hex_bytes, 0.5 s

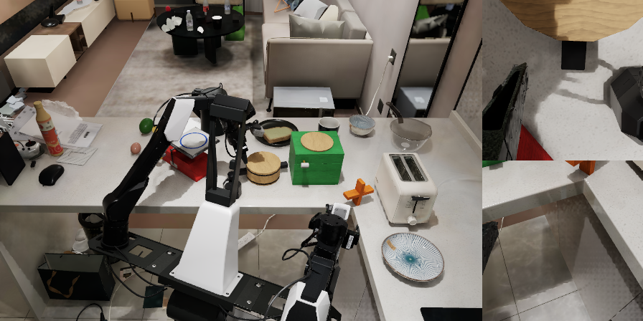R 267 826 727, 39 32 87, 91 4 -42, 101. L 1 894 1119, 27 96 9, 25 2 -97, 66. Camera 1003, -1 63 77, 100 1 0

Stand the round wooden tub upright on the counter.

80080080080080080000081B81889D7D97DA83B690
